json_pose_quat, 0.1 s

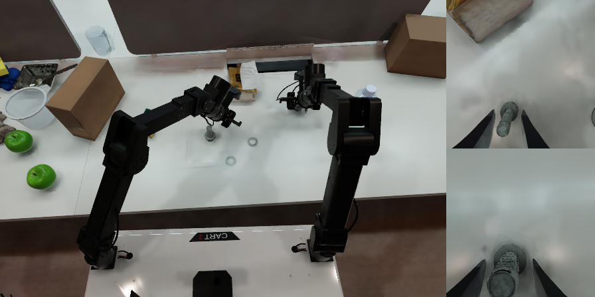R 508 -329 33, 49 -3 -87, -6 -100 0, 49. L 454 -53 38, 39 -30 -87, -61 -79 0, 27. Camera -130 -44 832, 50 0 -87, -3 -100 -2
{"right": {"position": [0.508, -0.329, 0.033], "rotation": [0.007, 0.967, -0.027, 0.253], "gripper": 0.049}, "left": {"position": [0.454, -0.053, 0.038], "rotation": [0.080, 0.916, -0.312, 0.240], "gripper": 0.027}}

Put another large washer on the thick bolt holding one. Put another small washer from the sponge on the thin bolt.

{"right": {"position": [0.507, -0.329, 0.033], "rotation": [0.008, 0.967, -0.027, 0.253]}, "left": {"position": [0.454, -0.052, 0.039], "rotation": [0.079, 0.916, -0.311, 0.240]}}
